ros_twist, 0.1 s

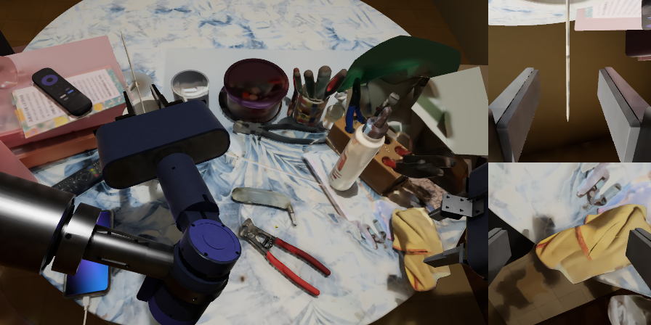R 351 -201 150, 7 12 -99, 89 -45 0, 72. L 584 249 216, 89 33 -30, -35 94 1, 35. Camera 212 146 618, 51 -11 -85, -8 -99 8

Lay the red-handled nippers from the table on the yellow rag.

right_twist: {linear: {x: 0.000, y: 0.000, z: 0.000}, angular: {x: 0.00, y: 0.00, z: 0.00}}
right_gripper: {position: 0.071}
left_twist: {linear: {x: -0.101, y: 0.028, z: 0.025}, angular: {x: 0.00, y: 0.00, z: 0.00}}
left_gripper: {position: 0.034}
